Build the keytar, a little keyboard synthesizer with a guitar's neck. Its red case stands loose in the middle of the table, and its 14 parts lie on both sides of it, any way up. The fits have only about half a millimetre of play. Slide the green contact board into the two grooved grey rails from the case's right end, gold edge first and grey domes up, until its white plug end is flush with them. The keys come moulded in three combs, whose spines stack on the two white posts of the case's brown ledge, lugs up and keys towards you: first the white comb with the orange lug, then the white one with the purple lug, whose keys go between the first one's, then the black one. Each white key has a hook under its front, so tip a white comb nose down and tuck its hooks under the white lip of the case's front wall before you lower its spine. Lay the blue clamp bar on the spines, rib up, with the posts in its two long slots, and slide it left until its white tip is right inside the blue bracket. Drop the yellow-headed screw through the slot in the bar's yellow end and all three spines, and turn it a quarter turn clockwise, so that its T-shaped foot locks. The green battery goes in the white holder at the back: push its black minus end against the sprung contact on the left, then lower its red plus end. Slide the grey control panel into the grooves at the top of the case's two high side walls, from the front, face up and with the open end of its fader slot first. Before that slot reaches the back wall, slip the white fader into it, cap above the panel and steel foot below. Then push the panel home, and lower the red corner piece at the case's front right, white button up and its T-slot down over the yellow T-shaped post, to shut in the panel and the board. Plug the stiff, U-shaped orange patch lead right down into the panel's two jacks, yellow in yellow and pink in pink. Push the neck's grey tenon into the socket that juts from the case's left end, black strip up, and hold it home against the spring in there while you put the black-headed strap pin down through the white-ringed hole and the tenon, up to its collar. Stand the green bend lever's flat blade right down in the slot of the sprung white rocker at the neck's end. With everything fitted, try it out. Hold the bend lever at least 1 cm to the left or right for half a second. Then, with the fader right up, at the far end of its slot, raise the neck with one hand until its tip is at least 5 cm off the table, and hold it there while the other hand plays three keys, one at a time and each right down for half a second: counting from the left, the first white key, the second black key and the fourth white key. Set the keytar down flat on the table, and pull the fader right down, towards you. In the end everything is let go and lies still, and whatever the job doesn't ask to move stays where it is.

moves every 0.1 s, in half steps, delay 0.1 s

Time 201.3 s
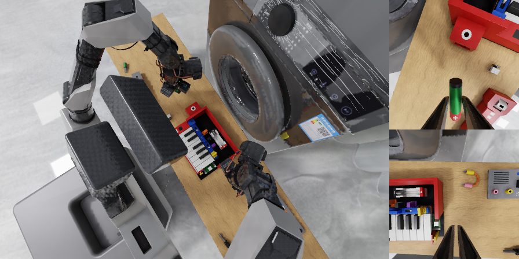C577 R534680246499600500555500416000 L477687339492599514452509413016

R539482440 L523496484497478493490
R538482441502506497500 L523496484495478492490
R539482440501506498500 L524494482495478492490
R538482441 L523494484497478493490
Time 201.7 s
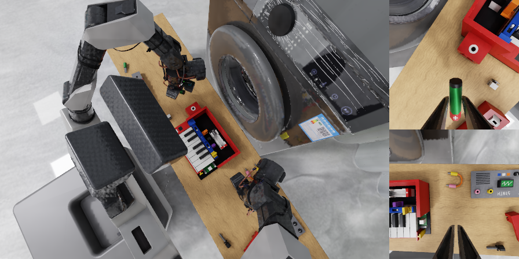C577 R540677235500600500554500416000 L481686337495599511466508406016

R539482440 L524494482497478493490
R537482436 L524496482495478492490
R538482439 L524496482495478492490
R522488462 L526494481495474492490
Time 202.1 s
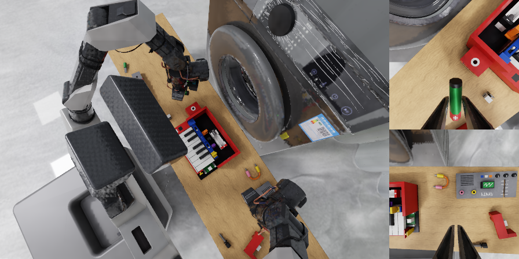C577 R548674224500600500554500416000 L485686334498600508483507402016

R507496486 L530494476494468491490
L532492473491466492490
L532492473491466492490
L532492473491466492490
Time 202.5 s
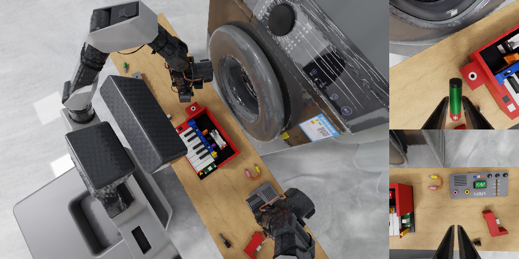C577 R550673221500600500552500415000 L490685330503600503509503400016

L530492472490466493490
L530492472490466493490
L530492472490466493490
L527492473491470496490
